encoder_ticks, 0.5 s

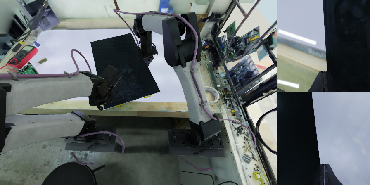R joints 27 144 122 -75 3 9, 411 -23 14, -8 -10 -99, 32 -95 7, 0. L joints -28 69 21 -37 -24 -42, 170 208 14, 27 31 -91, 30 -93 -23, 0. Camera -82 -2 549, 48 4 -87, 4 -100 -2
2353,3685,3434,1200,2083,2148,0,1731,2830,2289,1629,1776,1570,0

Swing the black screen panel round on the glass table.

2340,3708,3453,1243,2090,2043,0,1580,2955,2363,1586,1833,1289,0
